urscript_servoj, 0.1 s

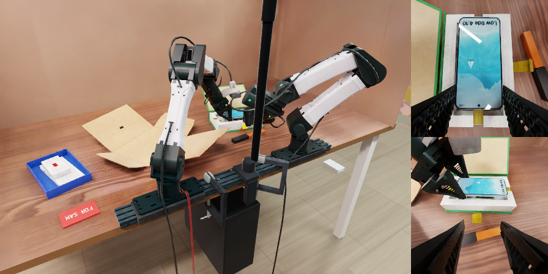R joints 57 46 15 -30 49 54, 198 -183 81, 80 -16 -58, -20 -98 0, 56. L joints -44 136 110 -48 25 57, 332 -157 50, -11 -50 -86, -97 23 -1, 71. Camera -592 453 565, 76 -42 -49, -48 -88 0
servoj([0.9877, 0.7998, 0.2531, -0.5224, 0.8551, 0.9485]) # right
rq_move(94) # right
servoj([-0.7663, 2.3776, 1.9260, -0.8422, 0.4436, 1.0022]) # left
rq_move(50) # left

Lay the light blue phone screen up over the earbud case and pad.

servoj([-0.7618, 2.3759, 1.9207, -0.8437, 0.4430, 1.0053]) # left
rq_move(14) # left
